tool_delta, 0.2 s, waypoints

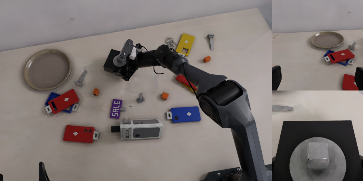R -68 716 418, -73 64 25, 32 0 95, 90. L -311 572 -4, -28 23 93, 96 10 27, 100. Camera 764, 0 92 38, 100 0 0

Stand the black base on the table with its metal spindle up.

R489500507501500500459
